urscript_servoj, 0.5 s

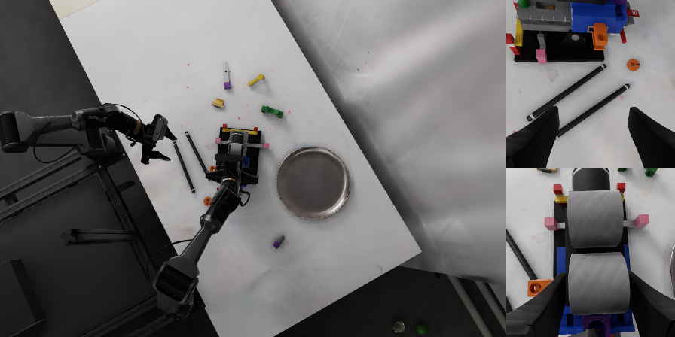R joints 33 107 -76 22 37 -37, 362 -6 139, 31 44 -84, 83 -56 1, 56. L joints -12 59 -28 -44 39 53, 206 151 155, 40 -51 -76, -65 -75 16, 67. Camera 310 -223 1442, 8 14 -99, 88 -48 0
servoj([0.5792, 1.8681, -1.3230, 0.3814, 0.6381, -0.6501]) # right
rq_move(112) # right
servoj([-0.2076, 1.0354, -0.4851, -0.7609, 0.6810, 0.9306]) # left
rq_move(83) # left

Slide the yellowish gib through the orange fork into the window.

servoj([0.5430, 1.7637, -1.3119, 0.3450, 0.7856, -0.6303]) # right
rq_move(57) # right
servoj([-0.2868, 1.4424, -0.8285, -0.1617, 0.7307, -0.1811]) # left
rq_move(81) # left
